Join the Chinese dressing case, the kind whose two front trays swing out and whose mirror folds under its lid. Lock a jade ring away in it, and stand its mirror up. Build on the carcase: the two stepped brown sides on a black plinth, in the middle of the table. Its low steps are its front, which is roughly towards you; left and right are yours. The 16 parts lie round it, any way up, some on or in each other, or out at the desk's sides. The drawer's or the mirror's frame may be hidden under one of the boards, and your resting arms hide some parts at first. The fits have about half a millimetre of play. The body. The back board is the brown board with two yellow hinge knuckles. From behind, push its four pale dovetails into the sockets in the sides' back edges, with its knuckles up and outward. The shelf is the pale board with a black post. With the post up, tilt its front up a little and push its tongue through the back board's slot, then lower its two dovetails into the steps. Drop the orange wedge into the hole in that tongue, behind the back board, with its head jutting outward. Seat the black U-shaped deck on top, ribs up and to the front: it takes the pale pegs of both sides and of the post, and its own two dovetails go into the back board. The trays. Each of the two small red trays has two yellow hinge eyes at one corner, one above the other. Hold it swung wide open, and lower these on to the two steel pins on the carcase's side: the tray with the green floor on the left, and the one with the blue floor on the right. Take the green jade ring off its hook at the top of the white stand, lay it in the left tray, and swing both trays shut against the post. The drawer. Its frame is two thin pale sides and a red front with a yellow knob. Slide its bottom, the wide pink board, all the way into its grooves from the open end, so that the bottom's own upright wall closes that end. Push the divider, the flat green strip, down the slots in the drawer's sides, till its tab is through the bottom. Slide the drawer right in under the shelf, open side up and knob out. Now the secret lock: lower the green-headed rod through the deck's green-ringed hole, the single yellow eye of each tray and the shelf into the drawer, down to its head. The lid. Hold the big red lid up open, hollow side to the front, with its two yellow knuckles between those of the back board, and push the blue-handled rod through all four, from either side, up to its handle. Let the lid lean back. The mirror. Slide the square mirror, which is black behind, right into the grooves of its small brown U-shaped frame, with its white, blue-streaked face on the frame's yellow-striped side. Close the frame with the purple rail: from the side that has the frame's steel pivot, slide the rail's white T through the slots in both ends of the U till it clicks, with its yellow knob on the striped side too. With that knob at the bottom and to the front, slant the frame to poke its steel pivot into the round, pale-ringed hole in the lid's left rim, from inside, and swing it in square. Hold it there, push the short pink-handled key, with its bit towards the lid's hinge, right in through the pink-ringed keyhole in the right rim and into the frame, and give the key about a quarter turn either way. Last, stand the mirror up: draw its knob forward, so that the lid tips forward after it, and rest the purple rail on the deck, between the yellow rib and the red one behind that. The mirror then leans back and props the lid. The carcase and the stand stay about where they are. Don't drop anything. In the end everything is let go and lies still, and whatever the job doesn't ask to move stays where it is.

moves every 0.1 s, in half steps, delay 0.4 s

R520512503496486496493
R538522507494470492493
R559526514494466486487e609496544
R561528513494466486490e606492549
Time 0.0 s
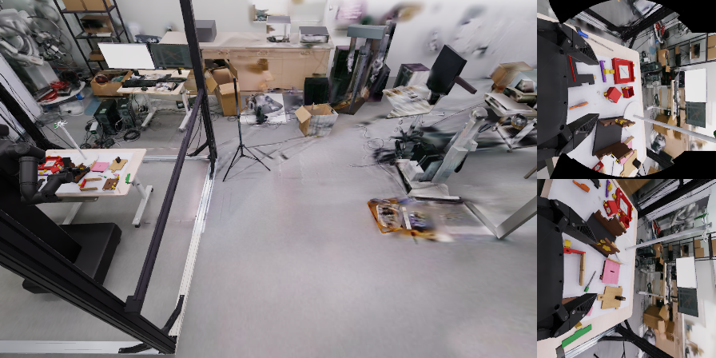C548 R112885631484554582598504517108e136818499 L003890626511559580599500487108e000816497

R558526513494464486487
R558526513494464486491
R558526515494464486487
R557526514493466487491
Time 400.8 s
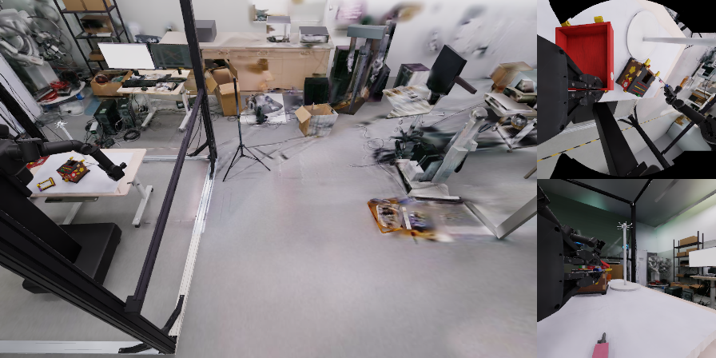C548 R128899652415500553500600500014e157815610 L004878651573561468506448415006e000809592

L525460500479472485496
L525458500480472483496
L525460500482472484496
L525460500482474484496
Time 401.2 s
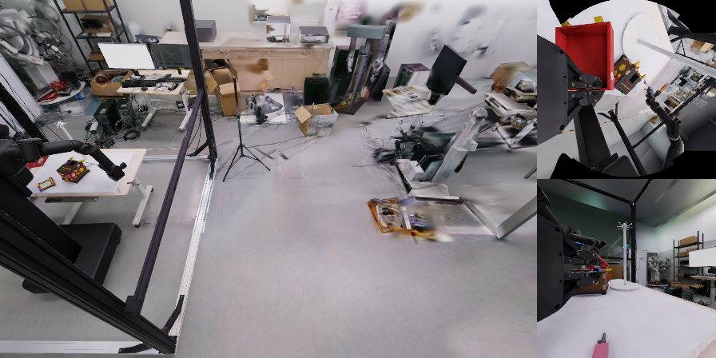C548 R128899652415500553500600500014e157815610 L010870651585547476516434426006e000809588

L525460500480474483496
L525460500479474485496
L524460499479474485496
L524458499480472483496
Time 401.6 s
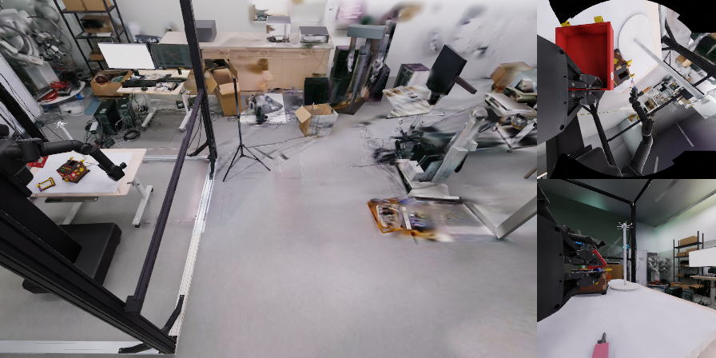C548 R128899652415500553500600500014e157815610 L016862651594532490522420443006e000808583

L524462499482472484496
L524462499482474484496
L524462499480474483496
L525462497479474485496
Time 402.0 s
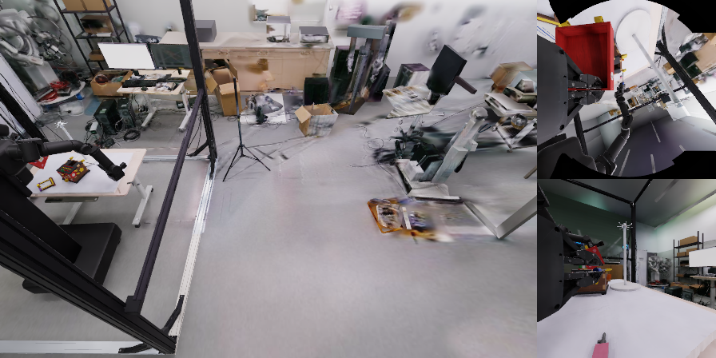C548 R128899652415500553500600500014e157815610 L021855651597522504522411459006e000808578

L525466494479474485496
L525464494479474485496
L525466494479474485496
L528470497482472484496
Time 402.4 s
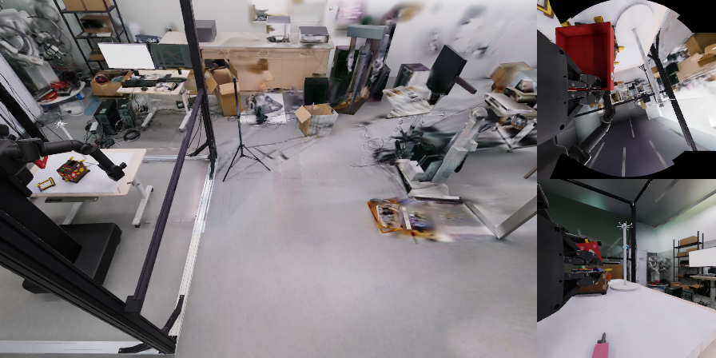C548 R128899652415500553500600500014e157815610 L026847651597513521518404477006e000804570

L531474500483472486496
L537486506486472489496
L540492514490470490496
L545500522494468492496
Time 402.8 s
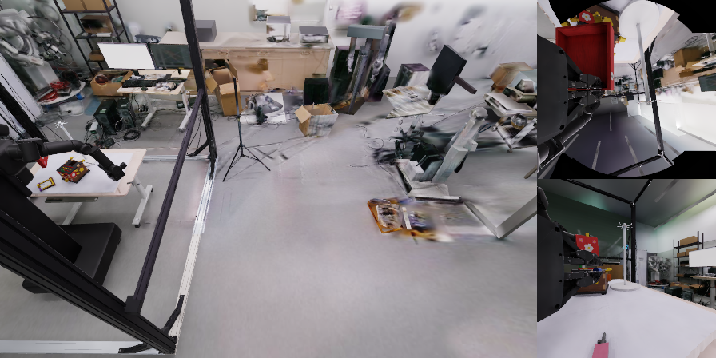C548 R128899652415500553500600500014e157815610 L031840652591507540510401494006e000798564

L548506528496466493496e538602462
L551510537499464493496e562632457
L550512544500462494496
L534504528501478496496
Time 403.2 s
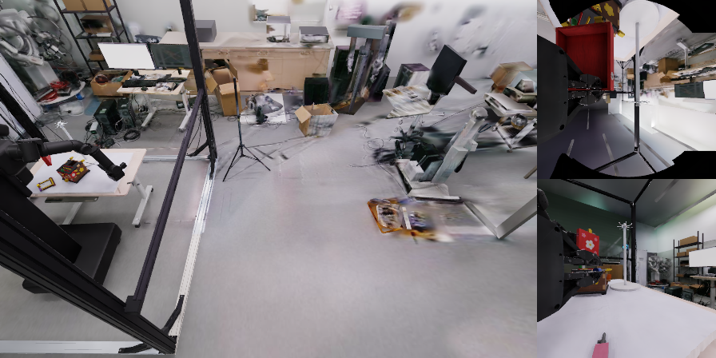C548 R128899652415500553500600500014e157815610 L038840656580506559505400504006e000802560

L537502528503480494496
L537514545503468500496
L535510527501478496496
L531506525503480497496
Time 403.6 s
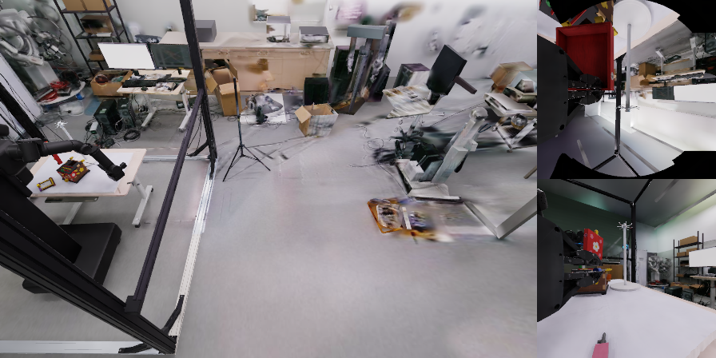C548 R128899652415500553500600500014e157815610 L047844662565506575502400506006e000823554

L526510537503476500496
L538510530501478496496
L521504518501488499496
L517504517501490499496
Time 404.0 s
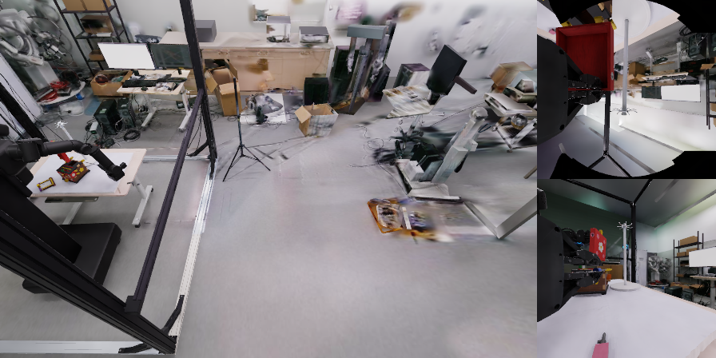C548 R128899652415500553500600500014e157815610 L052847669550505586503400504006e000837553

L513502521503486500496
L518502518501488499496
L514500514501490499496
L511500514501492499496
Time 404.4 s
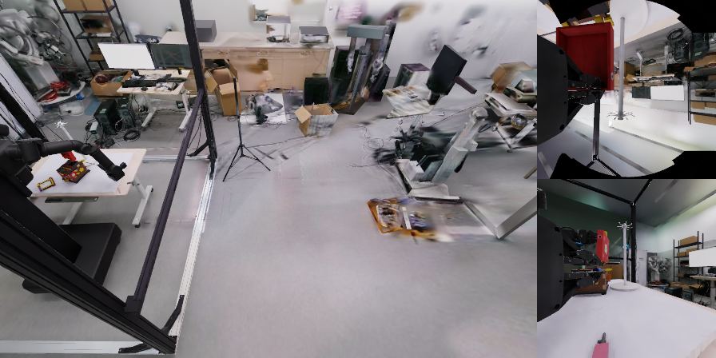C548 R128899652415500553500600500014e157815610 L057850673540505592502400505006e000845553

L511500514501492499496
L509498514503492500496
L510498513503492500496
L507496510
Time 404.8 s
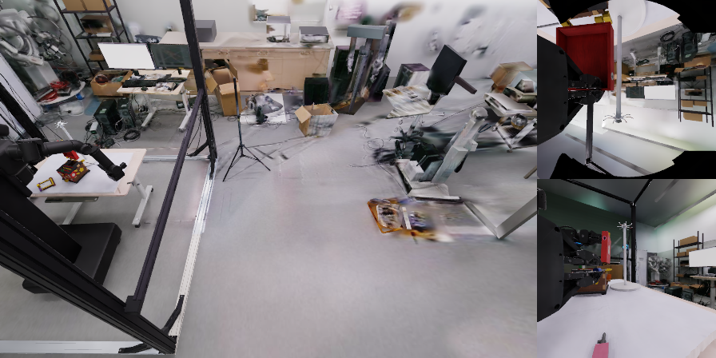C548 R128899652415500553500600500014e157815610 L060852675533505594501400505006e000848554

L504494507
L500492506
L500492506
L501492504
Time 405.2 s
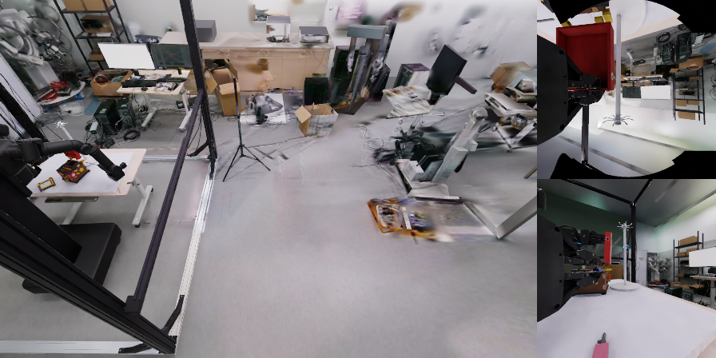C548 R128899652415500553500600500014e157815610 L061853677529505596501400505006e000850554

L500494503
L499496501
L499496501
L500496503
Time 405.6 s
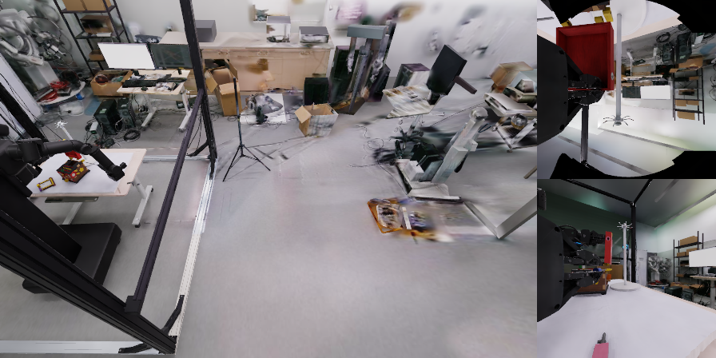C548 R128899652415500553500600500014e157815610 L061852678528504596501400504006e000850555

L500496503
L499496501
L499496501
L500496503
L500496503
L500496503
L500494503
L499494501
L500496500
L500496500
L501502504
L504506507
L504508507
L506508508
L506508508
L506508508
L503502506e497500514
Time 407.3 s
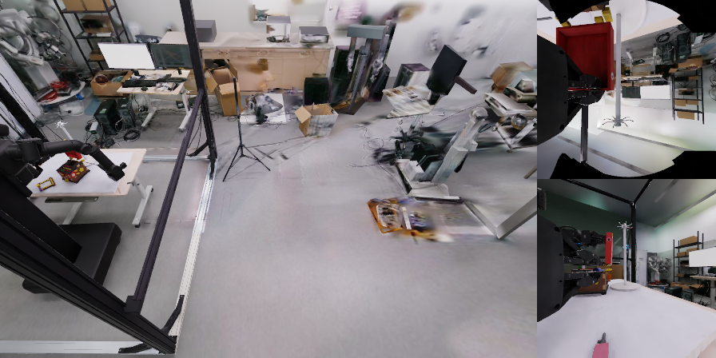C548 R128899652415500553500600500014e157815610 L062854678528504596501400504006e000850555

Le493498513
L501496501
hold
hold
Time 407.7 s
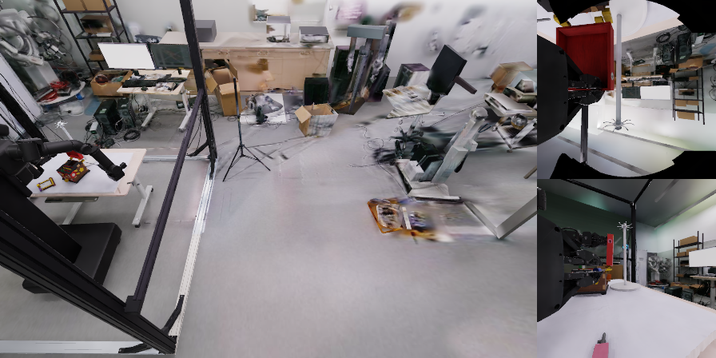C548 R128899652415500553500600500014e157815610 L063856680528504596501400504006e000850556

hold
hold
hold
hold
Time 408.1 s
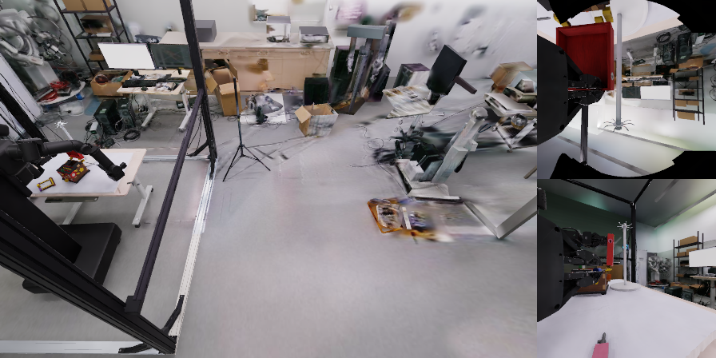C548 R128899652415500553500600500014e157815610 L063855680528504596501400504006e000850557

hold
L499504499
L499508499501500499496
L499512499
L499516499
L501514499
L500514500
L500508500
Le497500508
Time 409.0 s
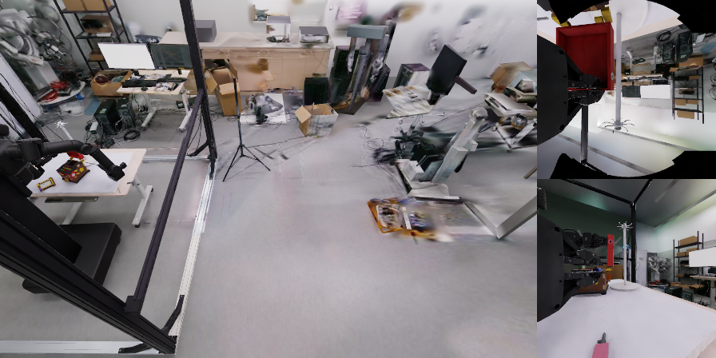C548 R128899652415500553500600500014e157815610 L063857680528502596500400503006e000850557

Le497500508
hold
hold
hold
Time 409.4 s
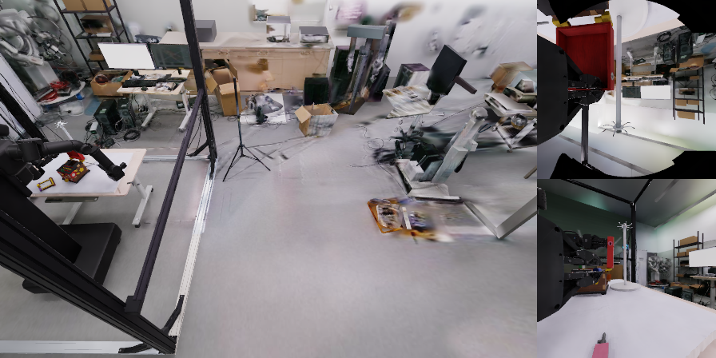C548 R128899652415500553500600500014e157815610 L063859680528503596500400503006e000850557

hold
R494498503 L499500499501498501496
R489498503 L499502499
R490498504
R492498506
R490498507499502501490e506496500
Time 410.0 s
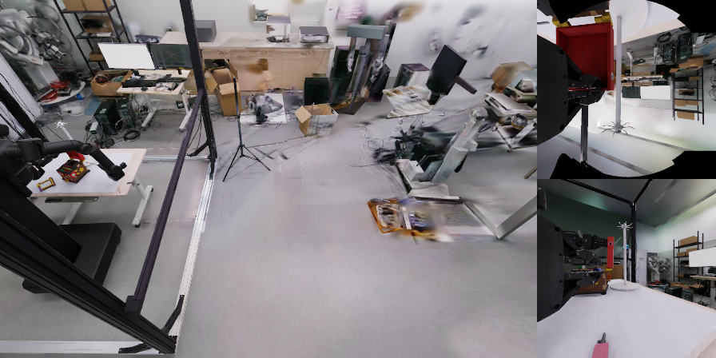C548 R128899652415500553500600500014e157815610 L063859680528503596501400503006e000850558

R492498506e506496497
R499496504 Le494498509
Le493498510
hold
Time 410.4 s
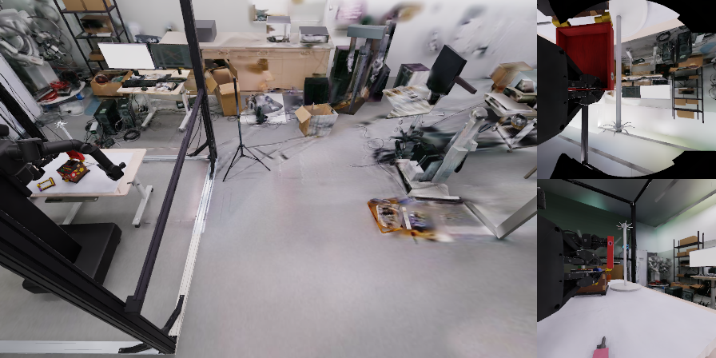C548 R125899653415500553500600499014e157814611 L063859680528502596501400502006e000850558

hold
hold
hold
R500502500
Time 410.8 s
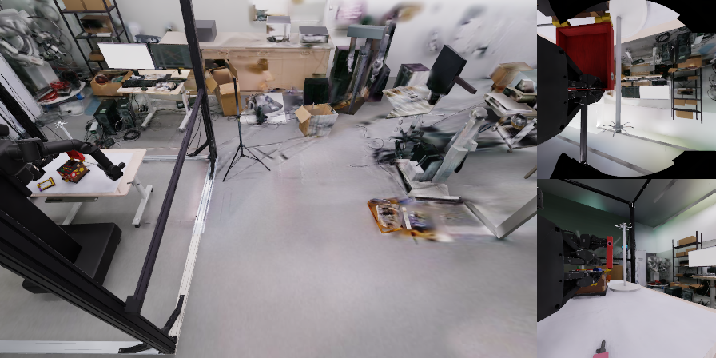C548 R125898654415500553499600499014e157814610 L063859679527503596500400503006e000850559

R500504497 L499502499
R500504497
R500504497
hold
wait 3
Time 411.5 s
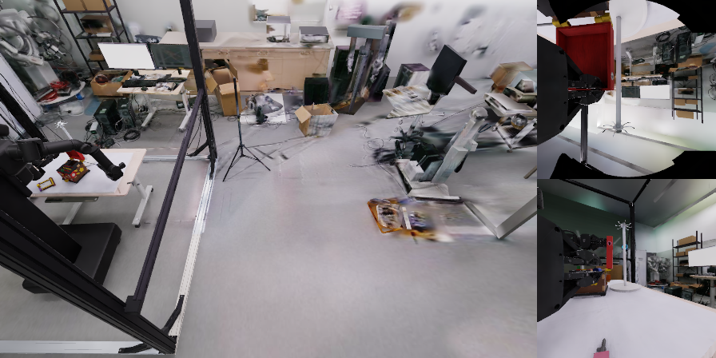C548 R125899653415500553500600499014e157814610 L063859679528503596501400502006e000850559

R493500501
R487498504 L499500499
R484498507
R483498509501500499490
R482498507
R484498507
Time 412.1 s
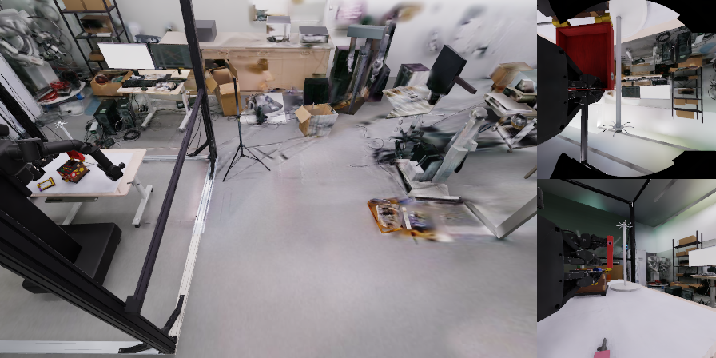C548 R124899653415500553499600499014e157814610 L063859679528503596501400502006e000850559

R486500506
R486500506
R486500506 Le493498510
R489498506 Le493498513
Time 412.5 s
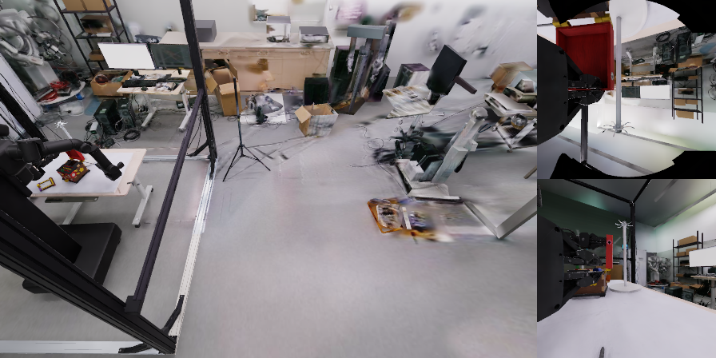C548 R121899655415500553500600500014e156813612 L063859679528503596501400503006e000850559

R484498507
R482500507
R482500507
R490500504
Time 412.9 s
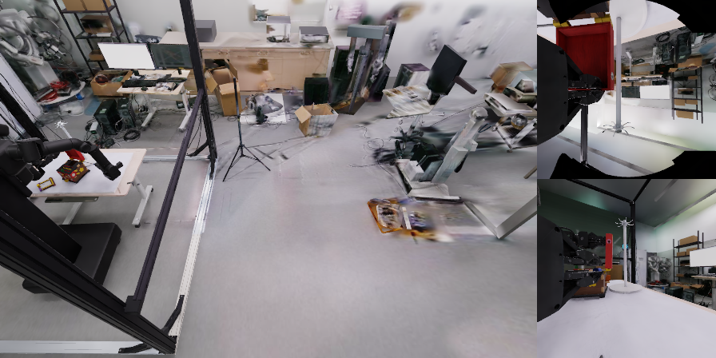C548 R118899655415500553500600500014e155813613 L063859679528503596501400503006e000850560

R492500503
R487500504
R484498507e504496499
R486498506e504498499
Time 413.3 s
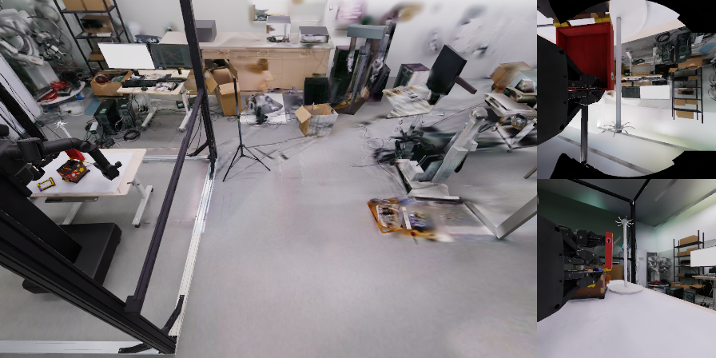C548 R116899656415500553500600500014e154812614 L063859679528503596501400503006e000850560

R494498503
hold
hold
hold
